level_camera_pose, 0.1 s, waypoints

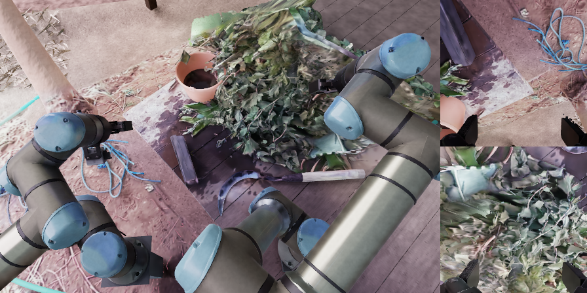R 302 605 498, -3 88 48, -100 -1 -6, 88. L -339 683 428, -9 83 55, -99 -1 -14, 87. Camera 1031, -1 88 47, 100 1 0
R575651374497588548400499494088 L415671357491583555401499486087

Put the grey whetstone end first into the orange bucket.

L432688352487580558402499480087
